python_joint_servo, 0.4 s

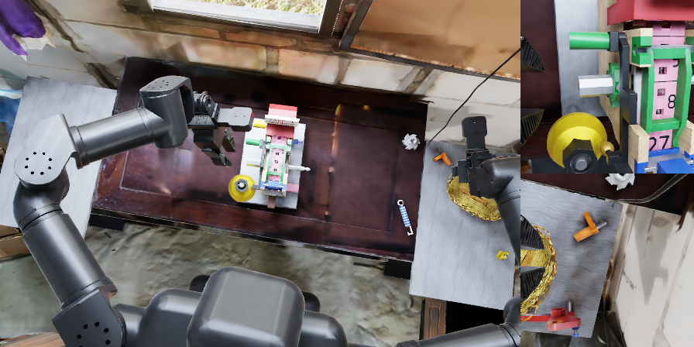R joints -94 -68 103 -85 -95 65 -21, 486 -500 159, 28 -24 -93, 19 -94 29, 16. L joints -96 44 -108 -100 46 42 -56, 415 121 163, -24 -35 -91, -97 5 24, 35. Camera 148 -8 1376, 19 3 -98, 16 -99 0
right.servo_j([-1.637, -1.183, 1.790, -1.492, -1.661, 1.129, -0.358])
right.gripper.move(0.016)
left.servo_j([-1.669, 0.765, -1.893, -1.744, 0.805, 0.732, -0.984])
left.gripper.move(0.035)

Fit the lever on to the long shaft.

right.servo_j([-1.588, -1.174, 1.815, -1.304, -1.307, 1.044, -0.008])
